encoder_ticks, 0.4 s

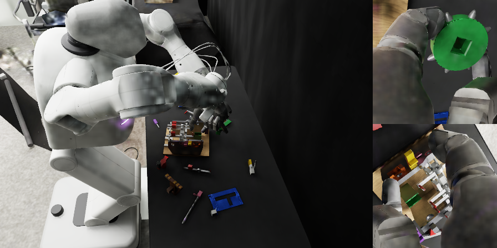R joints 144 -24 -58 99 -50 37 -5, 385 -134 277, -49 -22 -84, -82 -20 54, 44, tips -49 -70 199, -48 -124 200, -24 -78 97, -5 -82 91, 16 -87 80. L joints 92 -17 -28 70 -112 4 -2, 516 27 106, 20 16 -97, 72 -69 4, 40, tips -47 71 198, -47 122 199, -25 77 99, -5 79 94, 14 83 85. Camera 259 -829 1058, 8 68 -73, 99 -12 0
3688,1775,1393,3176,1476,2469,1996,44,-49,-70,199,-48,-124,200,-24,-78,97,-5,-82,91,16,-87,80,3099,1850,1728,2845,774,2095,2021,40,-47,71,198,-47,122,199,-25,77,99,-5,79,94,14,83,85

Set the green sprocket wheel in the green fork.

3697,1801,1419,3182,1477,2442,1968,43,-49,-70,199,-48,-125,200,-24,-78,97,-5,-82,91,16,-87,80,3102,1830,1753,2869,821,2118,2017,0,-47,71,198,-47,122,199,-25,77,99,-5,79,94,14,83,85
